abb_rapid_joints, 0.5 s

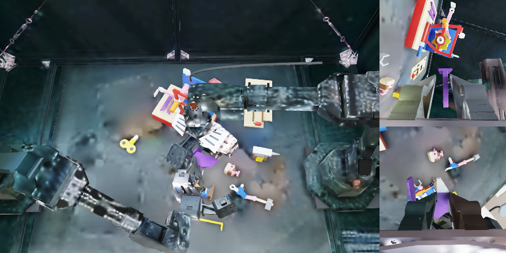R joints -8 15 -6 12 97 -55, 8 -95 177, -22 -25 -94, -63 -70 33, 19. L joints -24 45 -17 -103 -95 135, -8 -46 152, 96 -24 -16, 22 24 95, 22. Camera -313 -21 961, 45 -1 -89, -1 -100 1
T_ROB_R: MoveAbsJ [-7.9,14.9,-6.0,11.8,96.5,-54.7], vmax, fine, tool0;
T_ROB_R: g_MoveTo 18.9;
T_ROB_L: MoveAbsJ [-24.3,45.1,-16.9,-102.7,-95.5,134.9], vmax, fine, tool0;
T_ROB_L: g_MoveTo 21.8;

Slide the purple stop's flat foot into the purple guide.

T_ROB_R: g_MoveTo 0.0;
T_ROB_L: MoveAbsJ [-23.4,44.2,-15.8,-102.4,-94.6,134.6], vmax, fine, tool0;
T_ROB_L: g_MoveTo 22.5;
